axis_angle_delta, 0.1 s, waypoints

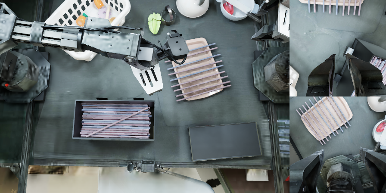R 54 -279 278, 10 34 -94, 96 -27 0, 62. L -49 2 185, 5 -15 -99, -93 -38 1, 17. Camera -250 -8 838, 21 3 -98, 1 -100 -3

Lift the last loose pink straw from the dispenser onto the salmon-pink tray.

right position: -0.1 0.0 0.1; rotation: 0.25 -0.32 -0.91 0.6
left position: -1.5 1.4 -0.1; rotation: 0.95 -0.20 -0.25 1.1; gripper: 1.7
